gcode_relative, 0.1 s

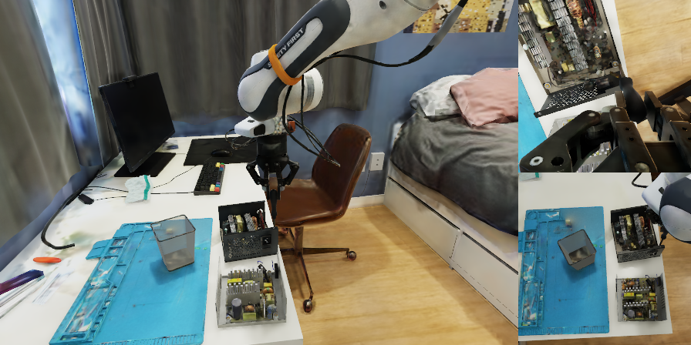R 599 139 177, -5 -1 -100, -53 -85 3, 20. Camera -1 456 535, 83 -38 -40, -43 -90 -2

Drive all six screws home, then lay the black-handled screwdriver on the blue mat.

G91 G1 X0.3 Y0.4 Z0.2 A0.0 B0.0 C0.0 S0.3
